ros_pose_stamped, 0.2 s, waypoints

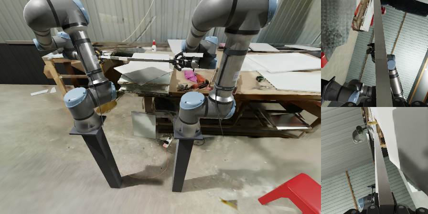R 435 -201 1122, 43 89 -12, -34 4 -94, 17. L 435 288 1144, -6 -100 -2, 30 -4 95, 17. Camera -571 -171 1483, 78 4 -62, 5 -100 0
right_pose: {position: {x: 0.4347, y: -0.2011, z: 1.1220}, orientation: {x: -0.693, y: 0.284, z: -0.040, w: 0.661}}
right_gripper: {position: 0.0167}
left_pose: {position: {x: 0.4349, y: 0.2881, z: 1.1442}, orientation: {x: 0.709, y: 0.089, z: -0.128, w: 0.688}}
left_gripper: {position: 0.0167}

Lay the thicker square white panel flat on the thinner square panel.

right_pose: {position: {x: 0.4457, y: -0.2084, z: 1.1110}, orientation: {x: -0.695, y: 0.267, z: -0.058, w: 0.665}}
right_gripper: {position: 0.0000}
left_pose: {position: {x: 0.4445, y: 0.2815, z: 1.1272}, orientation: {x: 0.707, y: 0.073, z: -0.112, w: 0.694}}
left_gripper: {position: 0.0000}
